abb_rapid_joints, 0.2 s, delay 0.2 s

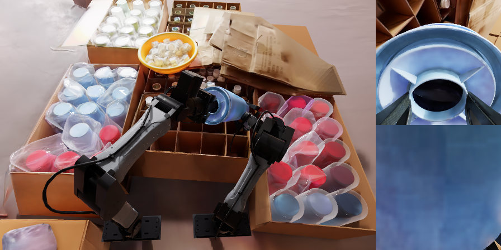R joints -36 134 61 78 -73 -42, 463 -298 394, 79 61 2, 41 -55 73, 91. L joints -36 90 87 -36 11 -92, 349 -130 572, 50 -60 -62, 53 -35 77, 56. Camera -108 -28 1127, 56 -3 -83, -4 -100 1
T_ROB_R: MoveAbsJ [-35.6,134.1,60.9,78.3,-73.3,-41.8], vmax, fine, tool0;
T_ROB_R: g_MoveTo 90.6;
T_ROB_L: MoveAbsJ [-36.2,90.5,87.1,-35.7,10.8,-91.7], vmax, fine, tool0;
T_ROB_L: g_MoveTo 55.6;

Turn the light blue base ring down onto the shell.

T_ROB_R: MoveAbsJ [-35.5,134.2,61.0,79.9,-74.8,-41.7], vmax, fine, tool0;
T_ROB_R: g_MoveTo 49.9;
T_ROB_L: MoveAbsJ [-37.0,92.7,86.8,-34.3,9.9,-91.9], vmax, fine, tool0;
T_ROB_L: g_MoveTo 70.8;
